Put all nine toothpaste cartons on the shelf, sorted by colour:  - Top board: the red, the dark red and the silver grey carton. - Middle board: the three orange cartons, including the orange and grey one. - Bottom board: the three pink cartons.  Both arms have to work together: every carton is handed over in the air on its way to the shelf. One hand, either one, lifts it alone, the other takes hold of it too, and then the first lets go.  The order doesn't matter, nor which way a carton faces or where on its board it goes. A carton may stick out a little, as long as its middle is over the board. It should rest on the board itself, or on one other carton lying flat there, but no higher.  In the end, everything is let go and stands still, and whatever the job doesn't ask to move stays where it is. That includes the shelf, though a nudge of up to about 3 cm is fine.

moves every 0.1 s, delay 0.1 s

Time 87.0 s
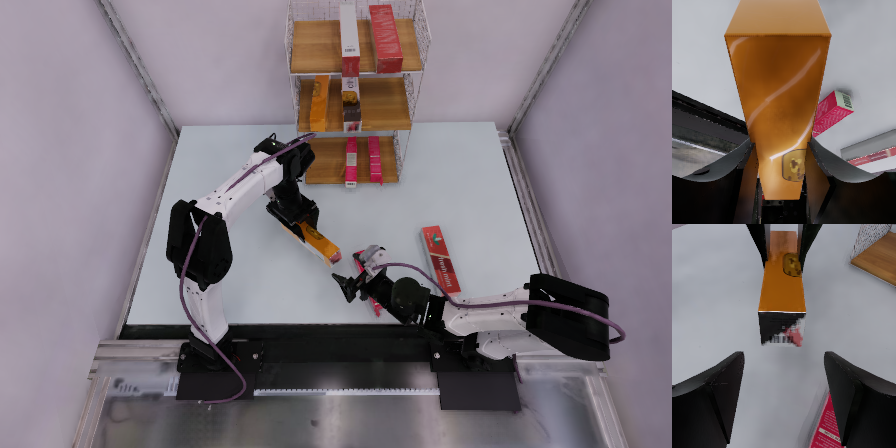C560 R497702339429509569569497572068 L475706360510599490571500570035

R458497541500501503500
R465491537501501505500
R478486523502500506493
R486485516502501506493
R493489511501501504460
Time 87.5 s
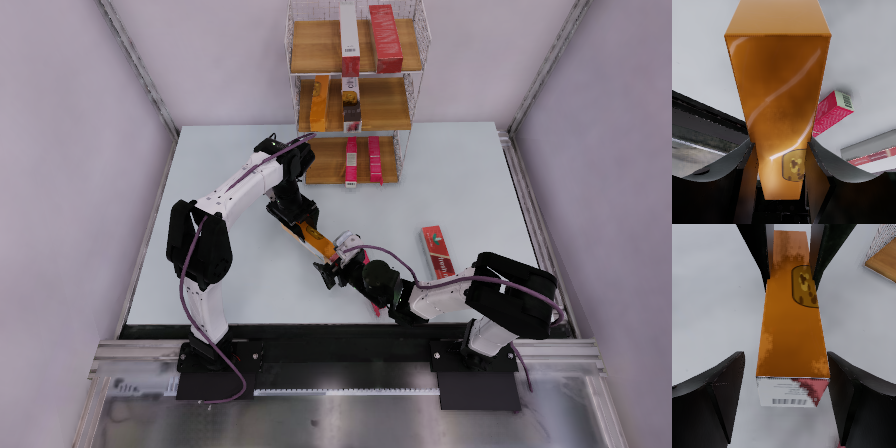C560 R485706348428512569569497572064 L475706360510599490571500570035

R495490509501502503460
R496491509501502503460
R495491506501501503462 L501501503
R496490506501501503462 L501501503
R497490505501501503462 L501500502
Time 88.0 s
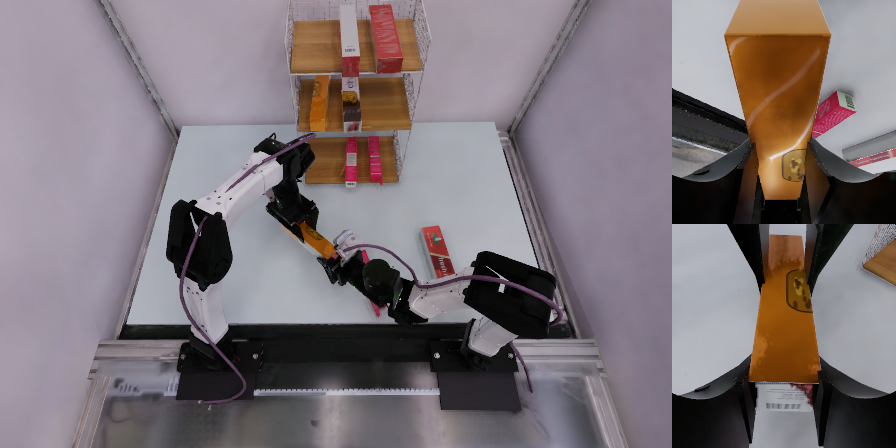C560 R486705349429511569570497572039 L475706360509599490571501570035

R497491505501501503490 L501500502501500499538
R497491505501501503490 L502499502501499499538
R497490505501501503490 L501498502501500499536
R497490506501501503490 L499498501
R497489506501501504490 L497491501502500500500
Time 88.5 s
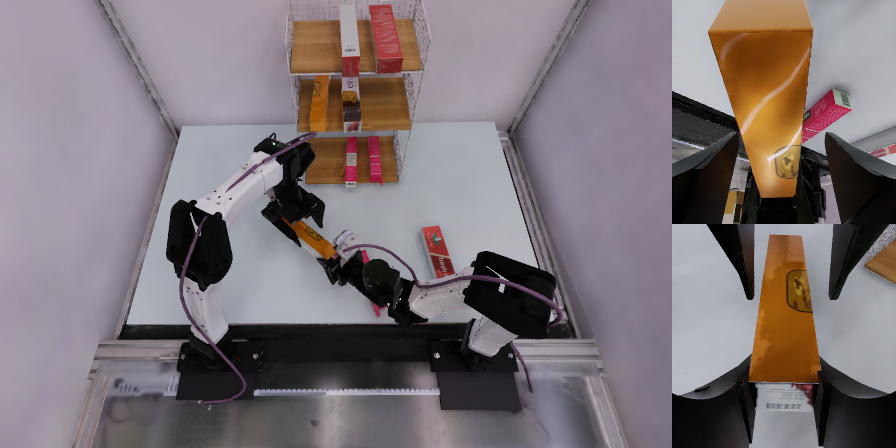C560 R485706349429512569569497572039 L476705361511599491571499570072

R497489506501501504490 L494485502504500500500
R497490506501501504490 L490467506509500497500
R498492504501501503490 L485450508513500496500
R504488505501504503490 L475440508519502497500
R510485506501507502490 L465439507522503500500
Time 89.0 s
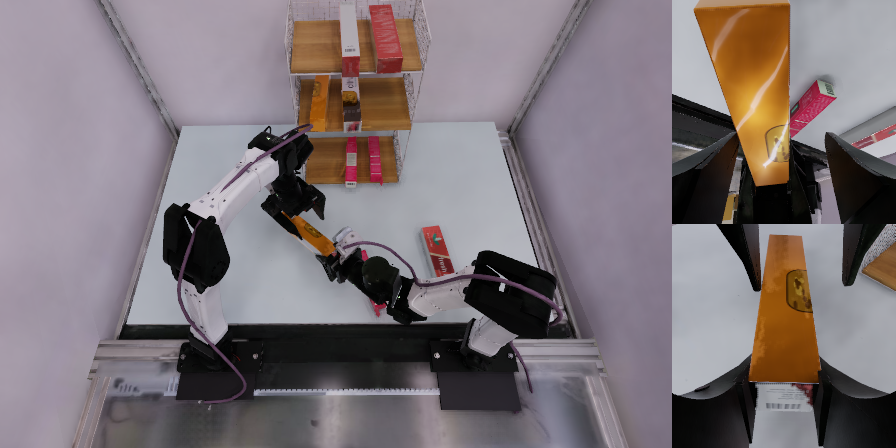C560 R485704350429510570570498572039 L477697364516599500571489569072

R525470511503514503490 L450462499523508510500
R538455515504521504490 L438484496524511520500
R552437519505528504490 L428506493527515527505
R562432523505533503490 L422517494530517531505
R568435524504536500490 L421518499535519529506
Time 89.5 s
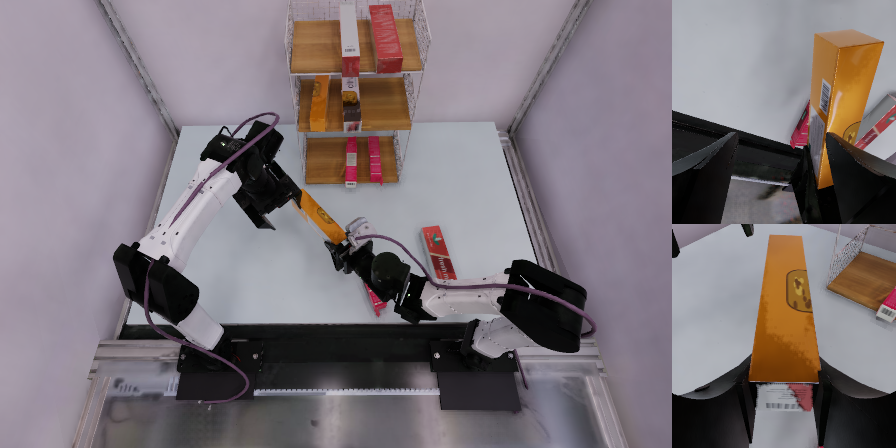C560 R493689354441502581581501559039 L461684360509596527580477555075

R572443524503537497490 L423513505540521527500
R571452525501537493490 L427510509543522523505
R569456526500536491490 L431508512546522521500
R559466533499530491490 L438505515545522518505
R549475538499524491490 L447501516543522515500
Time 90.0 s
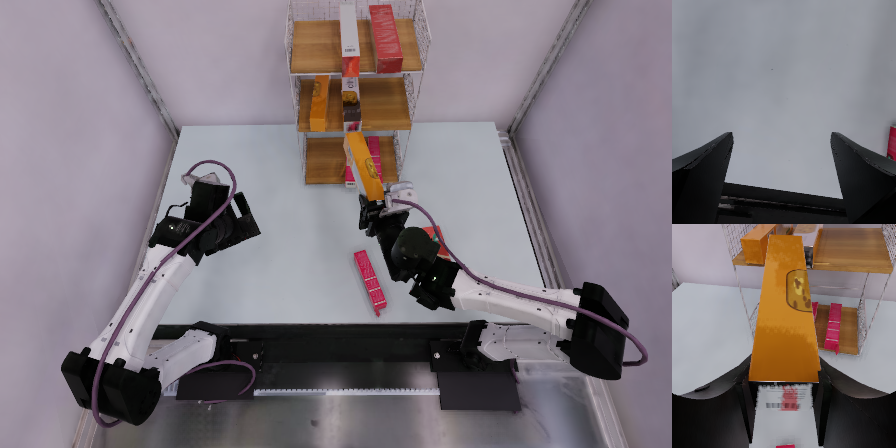C560 R515660365478492597597506522039 L433692353499576565594479527082

R534491541498516491490 L458497517539522513500
R519503541497510490490 L467495516535523511500
R505514540495504490490 L475497513531523510500
R497516540496499491490 L478496510529523508500
R494514544497497493490 L481496507528522508500
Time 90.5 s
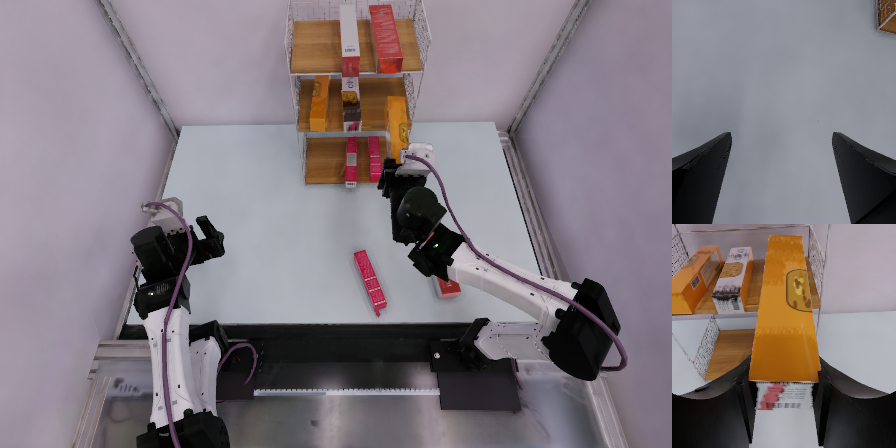C560 R527653382501491600600503499039 L413694354501544590598482508084

R494512548498496495490 L483495505527521507500
R493510557499496497490 L489496505522518507500
R492508562500495498490 L493497504517515506500
R492506566501495499490 L499496504512511506500
R492506567501495500490 L501498502508507506500
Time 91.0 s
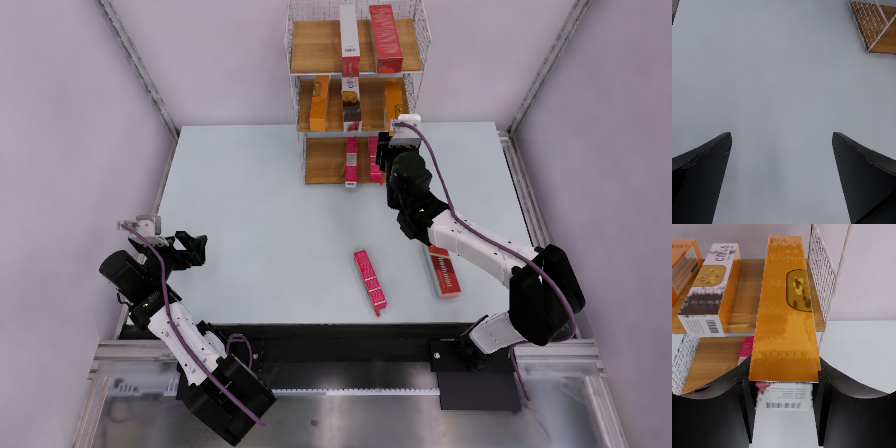C560 R528659405502495600600498498039 L404694355512523597598485491084

R492506562501496501490 L501501501505504505500
R492507557501496501490 L499505500503502503500
R493512542501497501490 L499508499
R494515530501497501490 L498509499
R495516517501497501490 L498509499
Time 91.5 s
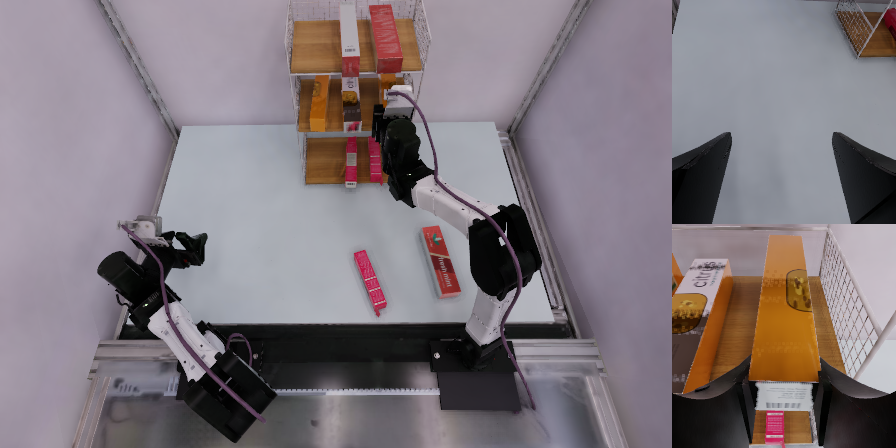C560 R527664428501496600600497499039 L405692355517517597598489485084

R495512510502498501490 L498504500
R497505507503498502490 L499502500
R498500505503499502490
R499498502503499502532
R499497500502500501532
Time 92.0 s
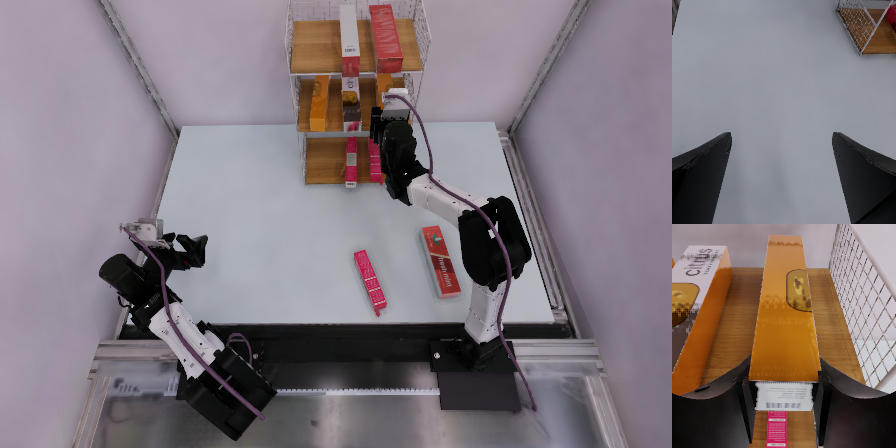C560 R526669432499496600600498501039 L404694355517517597598490485084

R499497499501500501531
R499503499
R499507491497500499500
R499508483497500498500
R500507464497500498500
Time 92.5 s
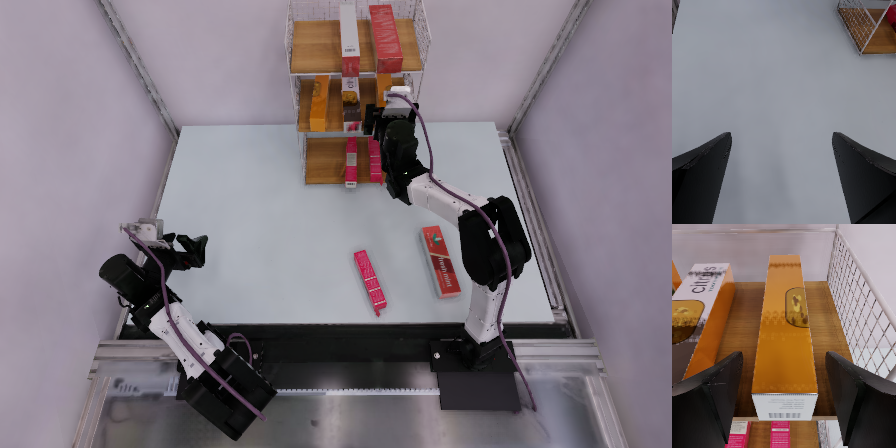C560 R526665432499491600600500501070 L405694355517517597598490485084

R500507445496500498500
R499506424494500499500
R496502413492499500500
R494518416481497499500
R494539425469496497500
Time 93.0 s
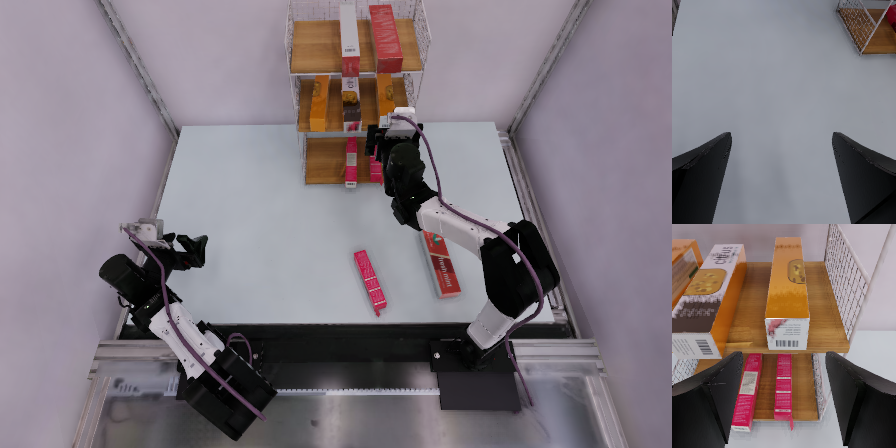C560 R525663411497492600600502504070 L405694355517517597598490485084

R493565436457494493500
R492588439447493489500
R491595437442491487500
R492590431442490487500
R493587426441490486500
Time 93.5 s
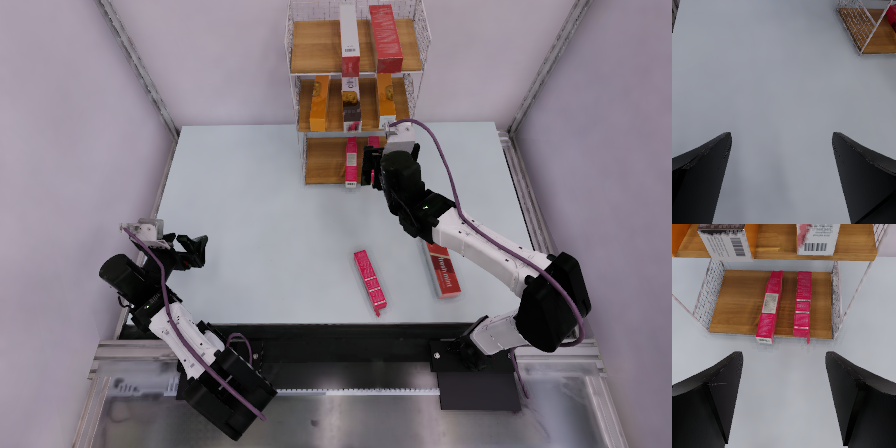C560 R520672392488530595599505511070 L405694355517517597598490485084

R495590422440489485500
R496590419439489483500
R500587415440489482500
R501578413442489481500
R502570413443489481500
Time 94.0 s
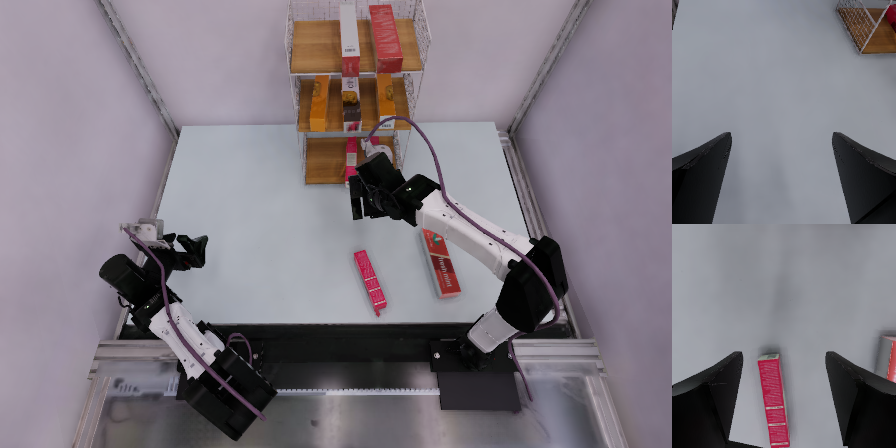C560 R514695373483578560598504522070 L405694355517517597598490485084

R505560418448491481500
R508552423452492482500
R512538434462494483500
R514526445470495485500
R515513457479496488500
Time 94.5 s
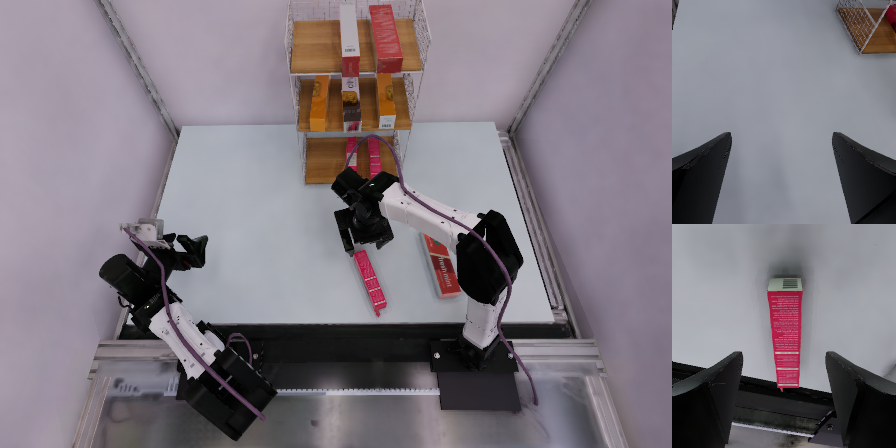C560 R511715355492599515595503530070 L405694355517517597598490485084

R515506467485497490500
R516504472488498491500
R516504474490498491500
R516505475490498491500
R516505475490498491500
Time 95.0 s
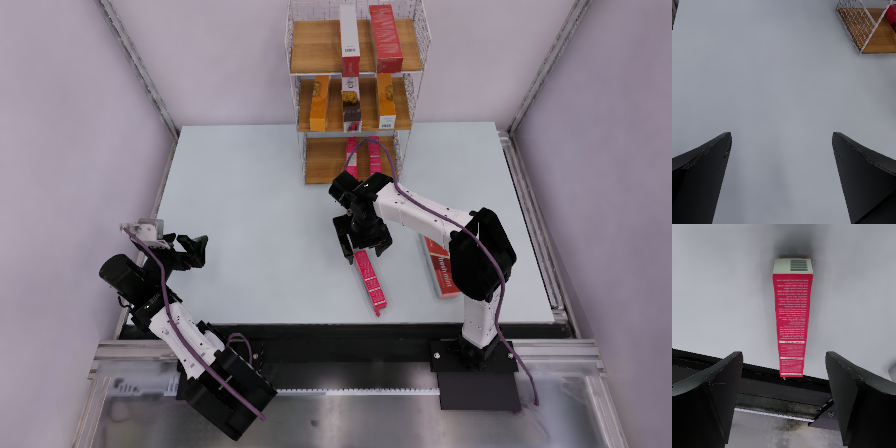C560 R511716351494599508595504531070 L405694355517517597598490485084

R516505477491498491500
R515505480492499492500
R513505485493499493500
R511504490495500495500
R508504493497500496500
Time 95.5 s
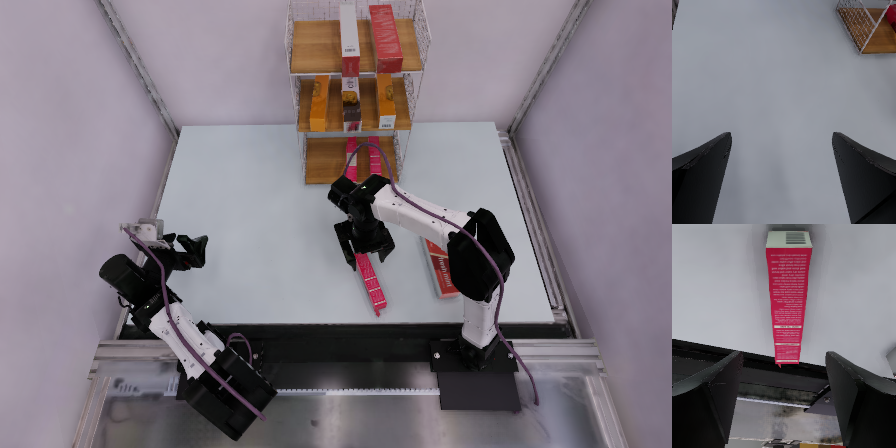C560 R513717347499600502595500532070 L405694355517517597598490485084

R505503496
R502501499
hold
R499499502
R499500502
R499500502
R499499502
hold
R499506501
R499513500
R499528500
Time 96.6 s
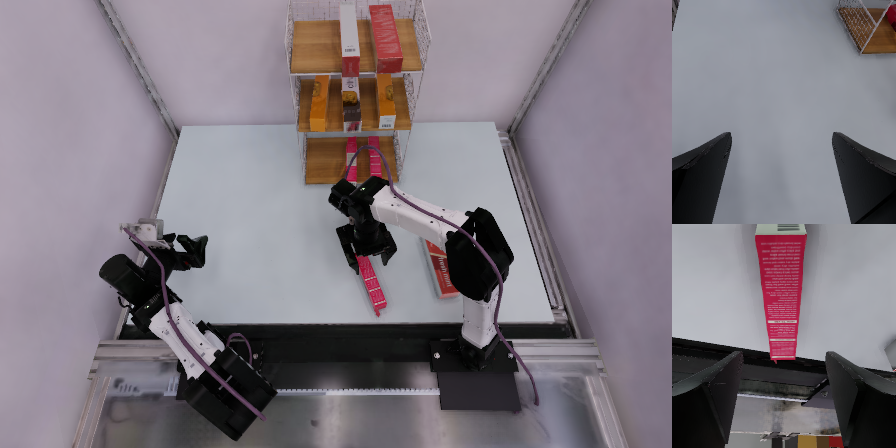C560 R515718345502600499595498533070 L405694355517517597598490485084

R498540501
R496542504
R495539506502501502500
R492528509503501503500
R492521509504501504500 L499500500
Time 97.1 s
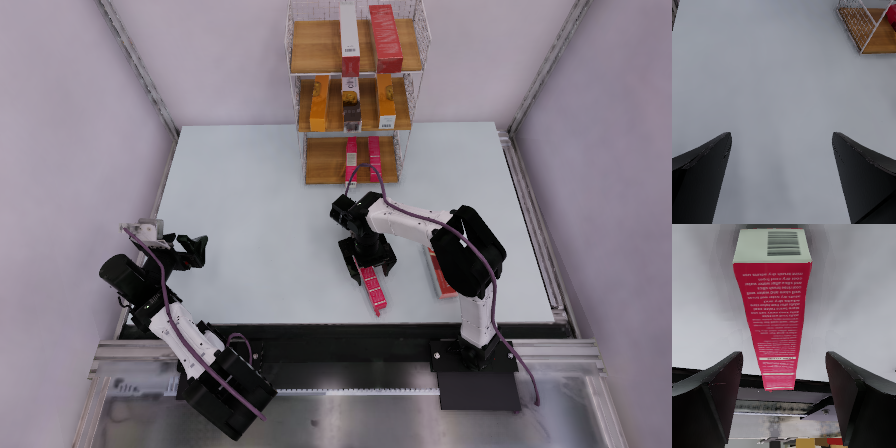C560 R516731343505600497594497533070 L405694355517517597598490485084

R493514508503501503486 L507500501499500501500
R495510506503501503486 L514501502499501501500
R496505505502501502460 L530503503499504501500
R497502504502501501460 L546505504499507501500
R498500503501501501460 L556506505498508500500
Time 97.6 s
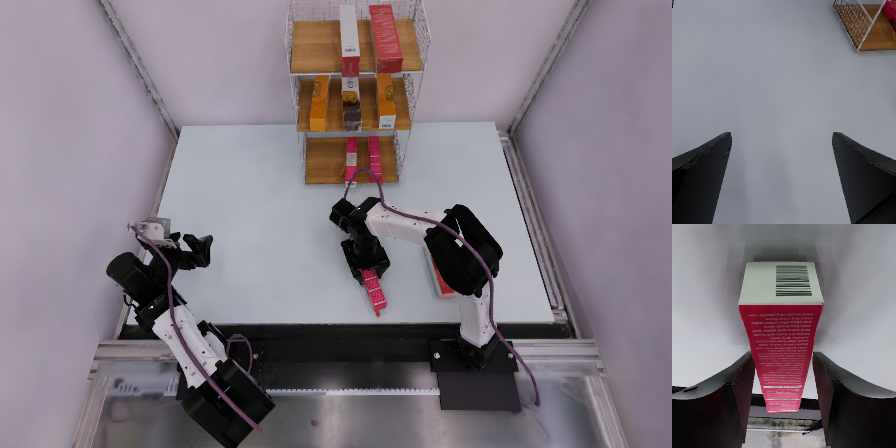C560 R515735344502600499594498533039 L410694356519518596598492482084

R498499503501501501471 L557507506497507500500
R498490503501501501474 L553508506497505500500
R498480503501501501474 L549511505496503499500
R499460506501505501474 L547509503497501500494
R499439509502509502490 L548504504500501501494
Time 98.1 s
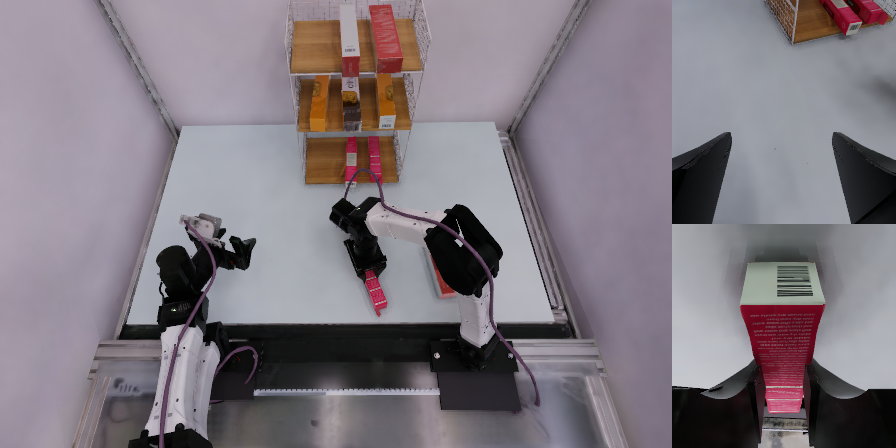C560 R515734344503600498595498533028 L437697357539520590592495462083

R502434518503521502490 L552500503502502501493
R508436522503533502490 L555499502503503501500
R517448526502544501490 L562497498504504500494
R522458528501551501490 L569492495506506499500
R520463528501554501490 L577488488507507498494
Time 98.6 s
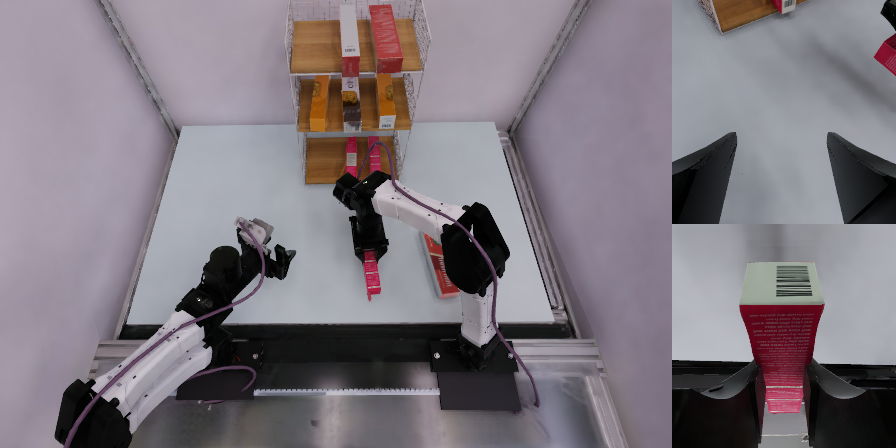C560 R516719351503600498600497505028 L463703353553528580583498445074

R517464528503554501490 L581483484508508496500
R514464528504551502490 L579473483509508492495
R513466527504548502490 L575464484510507489500
R511470522504538502490 L559460490509504486500
R508473517504530502490 L547463493507502486500
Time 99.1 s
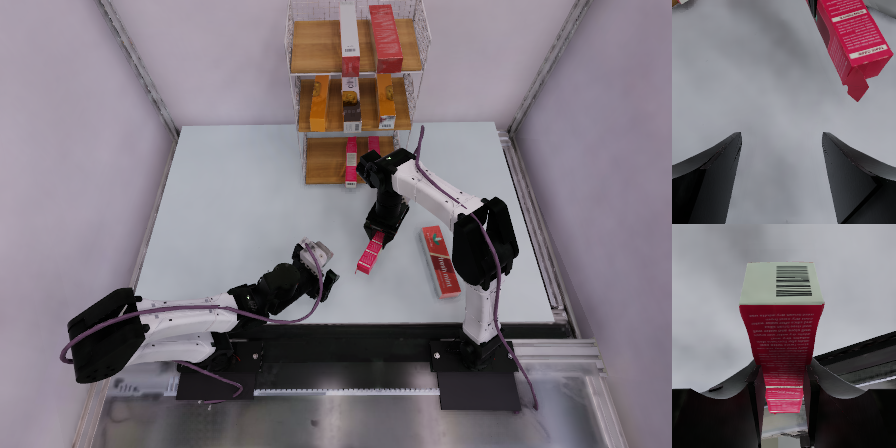C560 R522712360503600496585495448028 L492711342565535567570506429067

R505478511504519502490 L529468500505500488500
R503480507503512502490 L519472503504498489500
R503481507504507502490 L514473504503498490500
R503481507504505502490 L513475503503499491500
R503483507504504502490 L513477502503499492500
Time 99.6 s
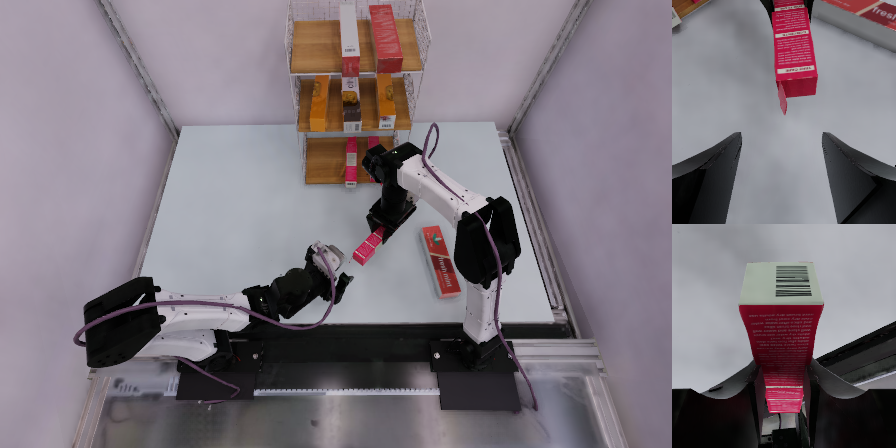C560 R523711362504600495574494433028 L498708341567530568569506428067

R503483507504503502490 L513477502502500492500
R503485506504502502490 L511480502502500493500
R503488503503501502490 L506487501501500495500
R502492501 L502495500
R500496500
